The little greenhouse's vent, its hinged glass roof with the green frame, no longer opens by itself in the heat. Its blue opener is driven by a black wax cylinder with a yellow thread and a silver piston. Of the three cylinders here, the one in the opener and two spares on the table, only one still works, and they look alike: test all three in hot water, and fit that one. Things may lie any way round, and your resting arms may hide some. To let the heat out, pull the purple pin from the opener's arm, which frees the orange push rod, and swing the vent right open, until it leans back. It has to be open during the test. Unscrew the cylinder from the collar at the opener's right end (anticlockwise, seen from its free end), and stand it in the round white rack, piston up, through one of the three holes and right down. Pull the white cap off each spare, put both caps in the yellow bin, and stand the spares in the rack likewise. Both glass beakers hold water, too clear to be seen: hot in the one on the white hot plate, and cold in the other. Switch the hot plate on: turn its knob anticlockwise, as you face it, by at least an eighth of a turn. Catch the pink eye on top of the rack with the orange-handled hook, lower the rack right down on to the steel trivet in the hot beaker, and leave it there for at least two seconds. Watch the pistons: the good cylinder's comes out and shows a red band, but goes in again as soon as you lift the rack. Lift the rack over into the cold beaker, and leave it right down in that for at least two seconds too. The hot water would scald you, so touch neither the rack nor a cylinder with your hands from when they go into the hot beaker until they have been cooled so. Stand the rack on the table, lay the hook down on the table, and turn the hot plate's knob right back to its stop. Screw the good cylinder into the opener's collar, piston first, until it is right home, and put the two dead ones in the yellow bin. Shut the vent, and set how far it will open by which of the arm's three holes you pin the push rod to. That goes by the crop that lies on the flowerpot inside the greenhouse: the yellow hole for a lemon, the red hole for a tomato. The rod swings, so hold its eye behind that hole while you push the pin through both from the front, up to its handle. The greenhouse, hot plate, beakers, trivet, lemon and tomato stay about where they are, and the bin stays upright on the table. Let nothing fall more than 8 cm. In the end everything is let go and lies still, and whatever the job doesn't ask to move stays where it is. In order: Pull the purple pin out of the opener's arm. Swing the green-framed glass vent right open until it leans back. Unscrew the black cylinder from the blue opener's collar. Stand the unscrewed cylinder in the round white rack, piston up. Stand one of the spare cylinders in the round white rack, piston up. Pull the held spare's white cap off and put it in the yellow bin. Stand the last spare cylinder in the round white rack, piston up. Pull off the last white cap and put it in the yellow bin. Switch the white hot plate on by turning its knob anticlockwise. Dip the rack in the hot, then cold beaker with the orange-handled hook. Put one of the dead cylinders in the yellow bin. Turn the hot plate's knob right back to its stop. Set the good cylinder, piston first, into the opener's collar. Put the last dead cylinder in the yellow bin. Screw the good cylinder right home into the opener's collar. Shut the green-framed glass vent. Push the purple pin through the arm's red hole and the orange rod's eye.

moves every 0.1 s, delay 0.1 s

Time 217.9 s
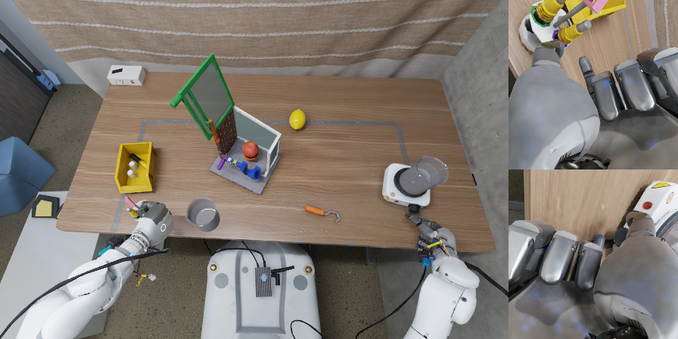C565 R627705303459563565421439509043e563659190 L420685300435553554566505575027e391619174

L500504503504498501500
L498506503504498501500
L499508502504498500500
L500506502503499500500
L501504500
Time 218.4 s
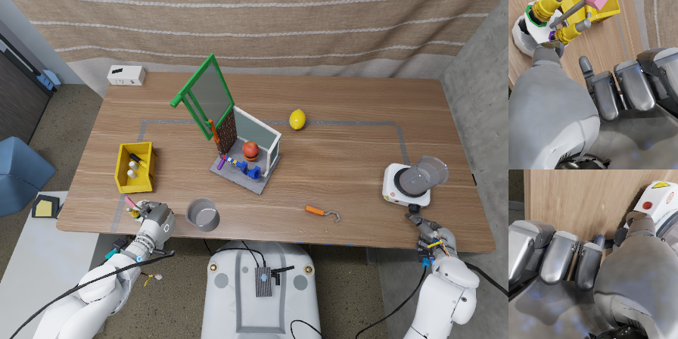C565 R627705303459563565421439509043e563659190 L419687301432547556564501577027e393621173

hold
hold
hold
L496503504
L491507507
L488508509
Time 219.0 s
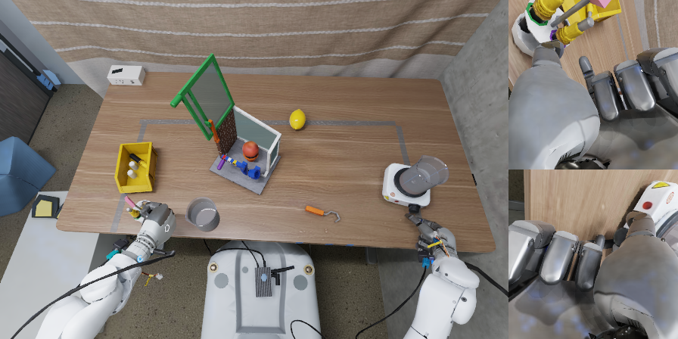C565 R627705303459563565421439509043e563659190 L419688302432547556564500577027e393621173

L488508509500499500500
L489508510
L489508510500499500500
L494504506500499500480
L499501502500499500480
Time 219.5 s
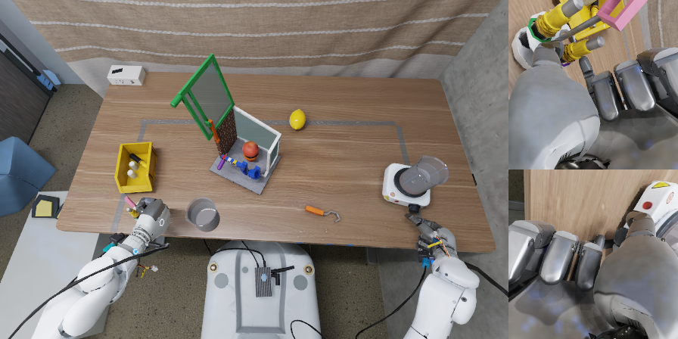C565 R627705303459563565421439509043e563659190 L413692306431547555563501578022e393623176

L501500500500500500495
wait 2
L500500500500500500505
L501493500
L501486500
L501482502499500502500
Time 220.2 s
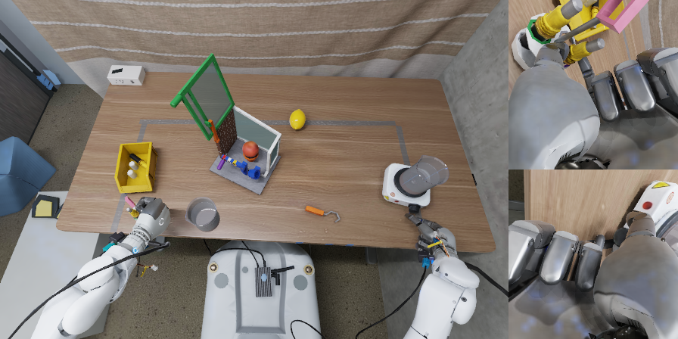C565 R627705303459563565421439509043e563659190 L413691306431548555563501578017e392624177

L501483503498500504500
L504484505495501506500
L505484507493501508500
L505482510495501508500
L504481510496501507500
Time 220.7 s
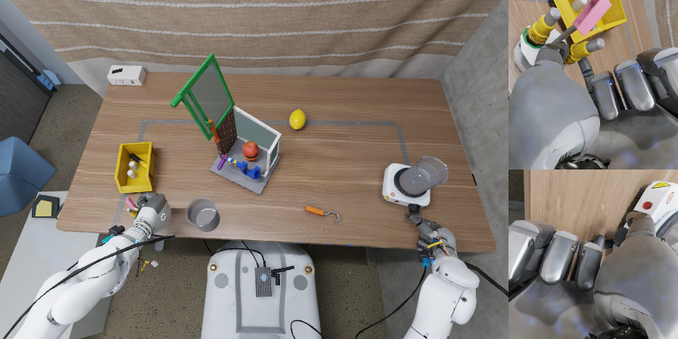C565 R627705303459563565421439509043e563659190 L414685307427547550562514577017e388623184

L505481508498501504500
L504477509500501503500
L502485505
L500491504
L499498501
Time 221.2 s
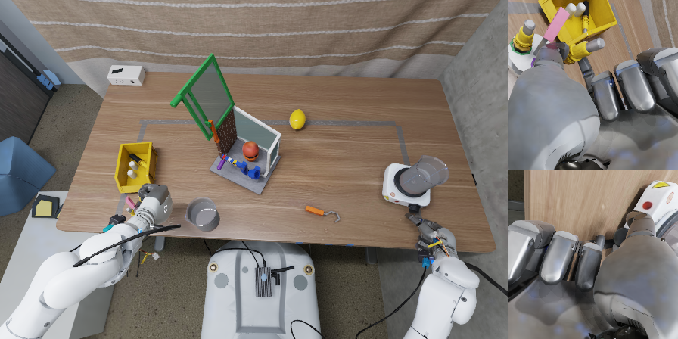C565 R627705303459563565421439509043e563658190 L416678309425544549561520576017e385623193

L499498501
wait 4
R493490500500495499496 L506492501499499496500
R486480500500490499500 L513484501498498492500
R478468502501485498500 L518474505499496488500
R473463503502482497500 L522471506499495485500
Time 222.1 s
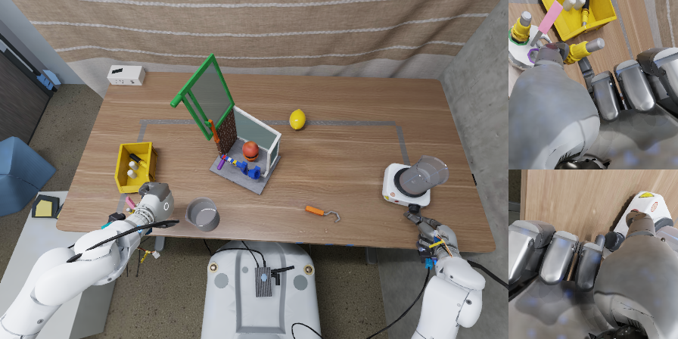C565 R622700303453563562420439501041e567657188 L420674308428552546562517577017e385623195

R473466505502482497500 L521476506500495486500
R476471506501484498500 L519482506500495488500
R480475507501487498500 L518488503499496489500
R480476509502487498500 L520492502499497488500
R476477510502486499500 L521495501499497488500
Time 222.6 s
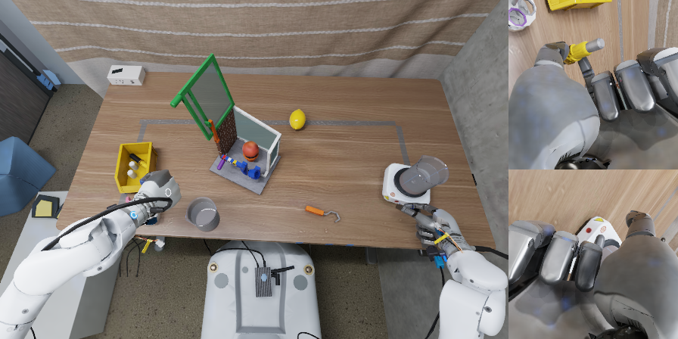C565 R609685307439562549422442477041e578653183 L431665309440570539558505581017e385626200

R477477510503487499500 L521497500499497488500
R476478511503487499500 L522499500499498488500
R474479512503487500500 L524500500498498487500
R472479513504487500500 L525501500498497487500
R470482512504487501500 L524502501499497488500
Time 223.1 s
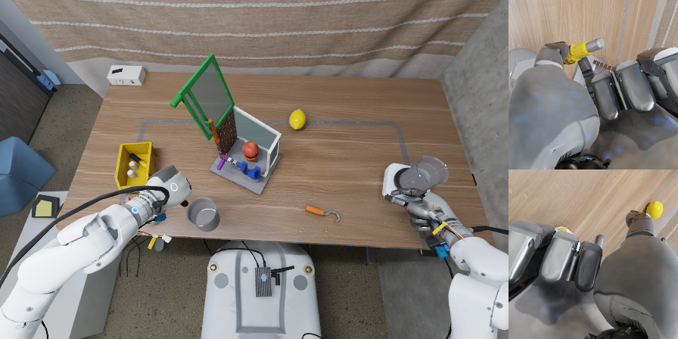C565 R597675312429560536430443457041e586651185 L442664309454582534554495584017e387629201

R468484511504487501500 L526504500499498487500
R467485511504487501500 L527504500498498487500
R479491507503492501500 L516503499498499492500
R478493505503492501500 L516504500499499492500e510512498
R470493504504490502500 L521505501499498489500e513515497
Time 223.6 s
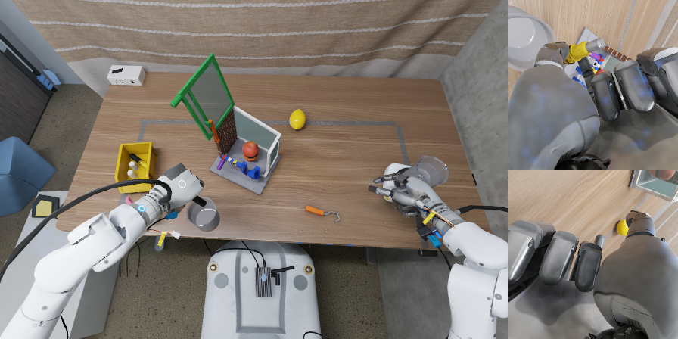C565 R583668317422557526441445441041e589651189 L453665310469590531550487586017e391634200

R463490505505488502500 L526506501499498487500
R476494503503492502500 L518504501499499492500
R475496501504493502500 L518504501498499492500
R469497500506492502500 L522504503499498490500
R461498499507490504500 L526506502499498488500
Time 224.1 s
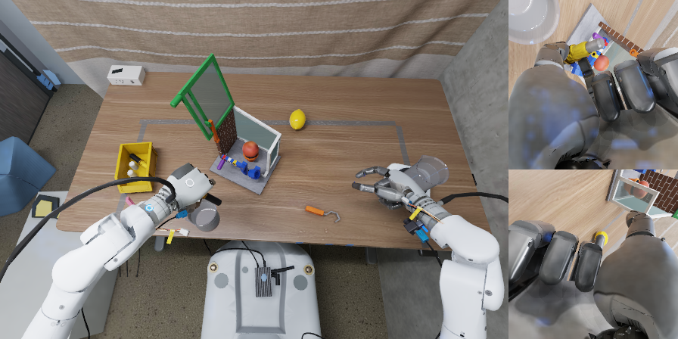C565 R569664318417552518453449428041e588652191 L463666310484594529545481587017e396640200

R474500498504493503500 L519505500498499491500
R475503496504494502500e496499492 L518505501498499491500
R468503495507493503500e493499489 L522504504499498489500
R461505493508492504500 L526505503498498488500
R474506494505495503500 L518504502498499492500
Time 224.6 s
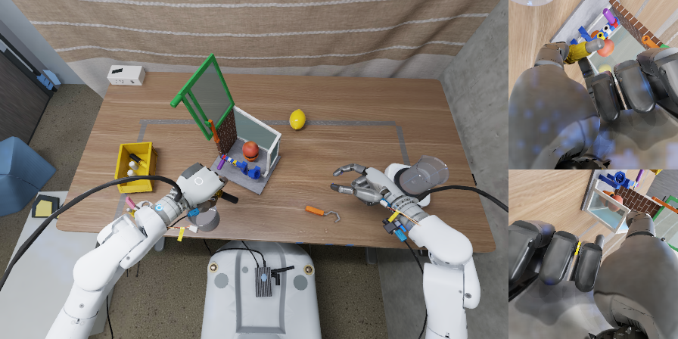C565 R553663318412547512466457416041e584653188 L473668312500596527539475589017e402645199

R474508495506496503500 L518504503499499491500
R469509496509495503500 L523504505499499488500
R462512493510494504500 L526506504498499487500
R465513497510496504500 L530505505497498485500
R468514500510497504500 L534505507496498482500
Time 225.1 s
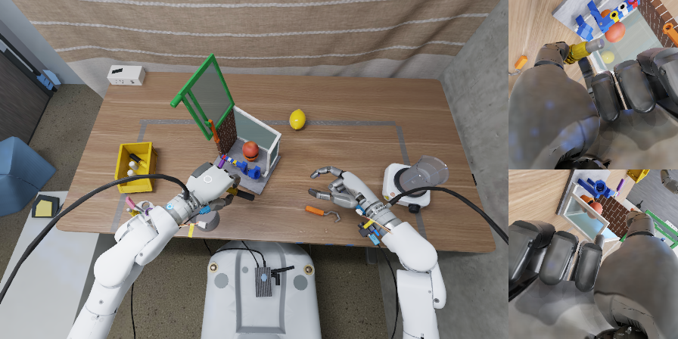C565 R538665316409541512475471408041e577654184 L484670314518595525531470590017e409650198

R481509500506498503500 L535506507496499480500
R492505499 L533507508496499481500
L530507507495499481500
L528506507495499481500
L517506504496499489500
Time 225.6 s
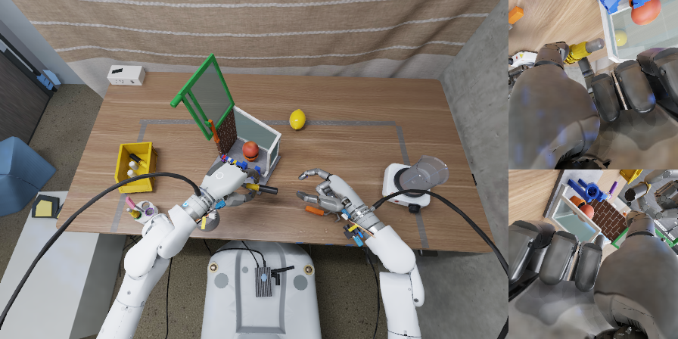C565 R532668316408537513478477405041e573655184 L500671318548585520519468593017e419656200

L515507503496500490500
L516504503496500487500
L513506503496499489500
L511507501496500490500
L510506500496500490500
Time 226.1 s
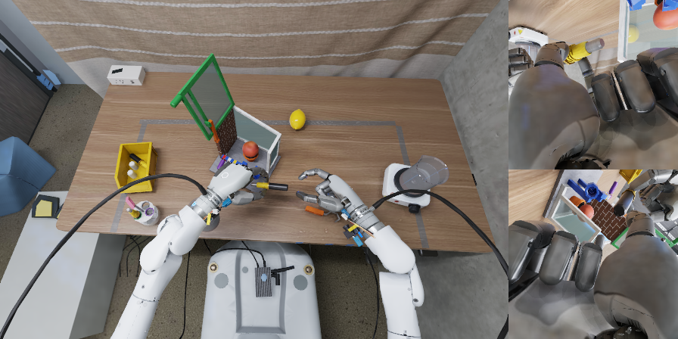C565 R532668316408537513478477405041e573655184 L507673319564575515512471595017e425658201

L508507500496500492500
L508506499496500493500
L505503499498500495500
L505504498498500495500
L505505498497500494500
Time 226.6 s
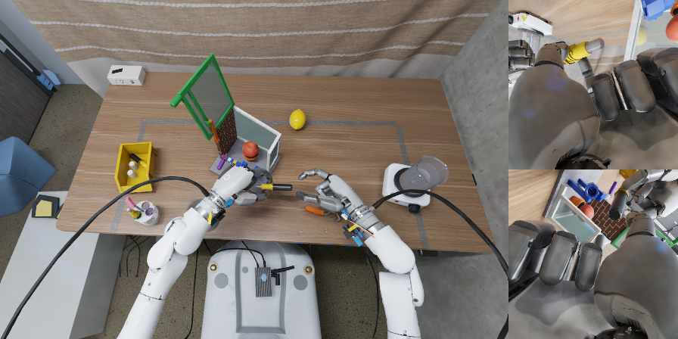C565 R532668316408537513478477405041e573655184 L510676319573568512508475596017e427659202

L506506497496500494500
L504504498498500496500
L503501499e497499502
Le496499502
hold
